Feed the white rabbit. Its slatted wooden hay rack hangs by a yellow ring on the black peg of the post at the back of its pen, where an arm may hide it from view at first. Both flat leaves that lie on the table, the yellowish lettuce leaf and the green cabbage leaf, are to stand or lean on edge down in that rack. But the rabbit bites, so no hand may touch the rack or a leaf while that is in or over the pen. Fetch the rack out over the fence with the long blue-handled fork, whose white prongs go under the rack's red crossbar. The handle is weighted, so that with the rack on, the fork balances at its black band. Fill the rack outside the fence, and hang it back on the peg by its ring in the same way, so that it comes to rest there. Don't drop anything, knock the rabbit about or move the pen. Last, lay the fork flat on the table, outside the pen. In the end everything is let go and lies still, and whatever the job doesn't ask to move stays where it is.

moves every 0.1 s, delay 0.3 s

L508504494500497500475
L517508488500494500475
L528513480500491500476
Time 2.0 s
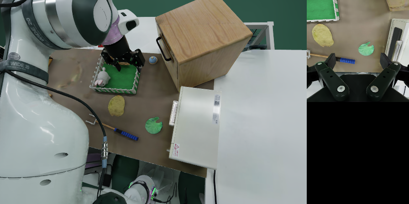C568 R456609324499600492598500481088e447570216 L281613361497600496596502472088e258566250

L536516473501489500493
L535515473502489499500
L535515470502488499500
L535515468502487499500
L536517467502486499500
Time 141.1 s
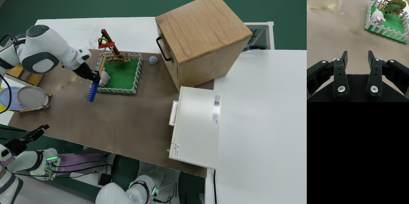C568 R318650278520561577595470499045e408574176 L386650342500600498599500484022e293586267

hold
hold
hold
hold
hold
hold
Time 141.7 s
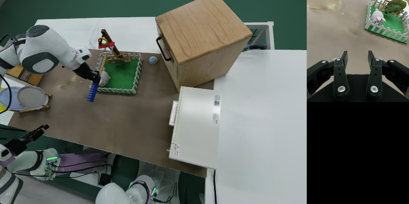C568 R318650278520561577595470499045e408574176 L386650342500600498599500484022e293587267

hold
hold
hold
hold
hold
hold
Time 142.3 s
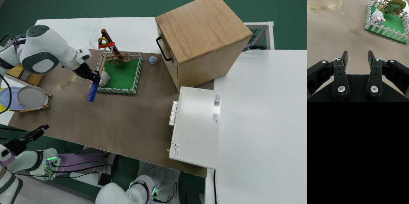C568 R318650278520561577595470499045e408574176 L386650342500600498599500484022e293587267

hold
hold
hold
hold
hold
hold
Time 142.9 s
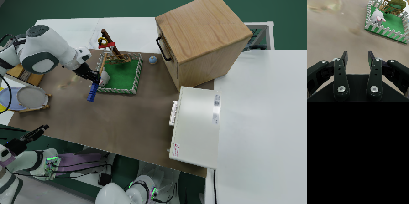C568 R318650278520561577595470499045e408574176 L386650342500600498599500484022e293587267

hold
hold
hold
hold
hold
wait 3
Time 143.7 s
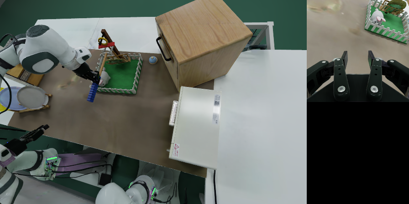C568 R318650278520561577595470499045e408574176 L386650342499600498599500484022e293586267

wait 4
L498500489
L496500478
L493500465
L490500456
L487501451501503499490
L484504449502505499490
L481509451502512498490
L479514453502519498490
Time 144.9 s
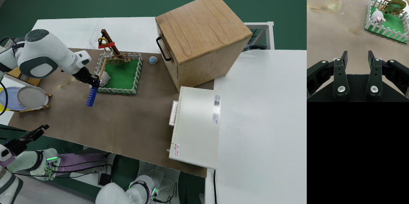C568 R318650278520561577595470499045e408574176 L386650333498600496599501484022e292583263

L478517454502525498490
L477519455502528498490
L476519455502530498490
L476519455502530497490
L477520457502530497490
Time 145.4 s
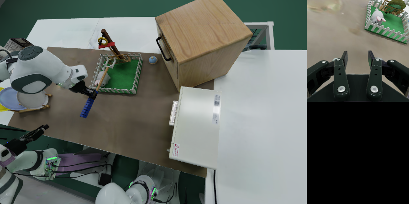C568 R318650278520561577595470499045e408574176 L383652317498600496595501467022e284574253

L478520459503531497490
L480523463503531497490
L482525467503531497490
L484533472502526497490
L486539476502521497490
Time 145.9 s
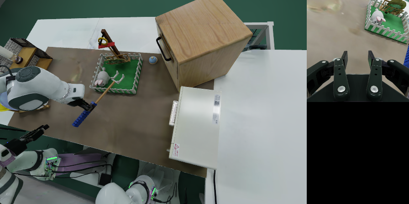C568 R318650278520561577595470499045e408574176 L377659302497600496578500437022e277569245

L487543480502517498490
L490546485502515498490
L493547490502514498490
L496549495503513498490
L499538497503511498490
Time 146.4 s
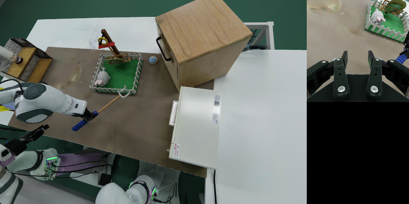C568 R318650278520561577595470499045e408574176 L373672293497600496560499420022e275568241

L500536499503511498490
L500532500503511498490
L500531501503510499490
L499527500503510499490
L499524501504509499490
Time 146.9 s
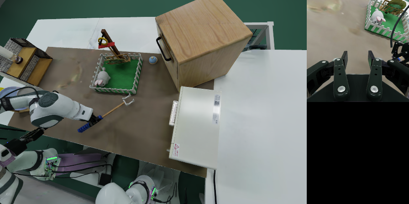C568 R318650278520561577595470499045e408574176 L372687291498600496553498415022e277569243

L500520500504508499490
L499516500504508499490
L499514499503507499490
L499511500503507499490
L499510500503506499490
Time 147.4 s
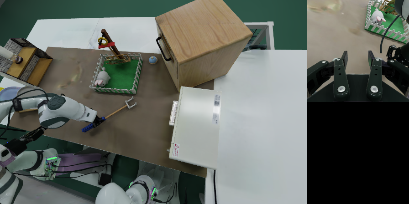C568 R318650278520561577595470499045e408574176 L372695291498600496549498413022e280571246

L499511500503506499490
L499512500503506499490
L499510500503506499490
L498508499503506499490
L498506499503506499490
